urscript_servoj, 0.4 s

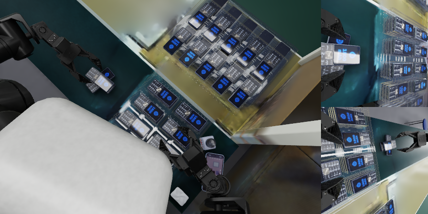R joints 20 -54 18 -148 -13 38 38, 226 -40 171, 14 77 -63, 98 -18 0, 70. L joints 46 51 22 -94 9 -23 -71, 194 359 77, 7 -71 -70, -99 -10 0, 64. Camera 183 -34 891, 13 12 -99, 69 -73 0
servoj([0.3538, -0.9509, 0.3161, -2.5744, -0.2287, 0.6694, 0.6560]) # right
rq_move(61) # right
servoj([0.8027, 0.8980, 0.3912, -1.6487, 0.1592, -0.4032, -1.2373]) # left
rq_move(78) # left

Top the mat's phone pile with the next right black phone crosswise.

servoj([0.5333, -0.9599, 0.3052, -2.5170, -0.0656, 0.4934, 0.6838]) # right
rq_move(59) # right
servoj([0.8066, 0.9014, 0.3947, -1.6515, 0.1632, -0.4025, -1.2406]) # left
rq_move(77) # left
